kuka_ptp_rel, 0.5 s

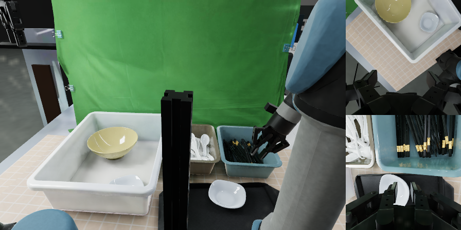R joints -198 -95 123 -110 -67 -20, 427 -202 159, -2 41 -91, 0 -91 -41, 24. L joints -167 -102 72 -60 -91 53, 319 509 534, 0 -2 -100, -65 -76 1, 85. Camera -266 16 630, 89 11 -44, 12 -99 0

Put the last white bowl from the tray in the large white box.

R: PTP_REL {A1 -5.32, A2 -1.07, A3 10.51, A4 -4.22, A5 4.79, A6 -6.53}
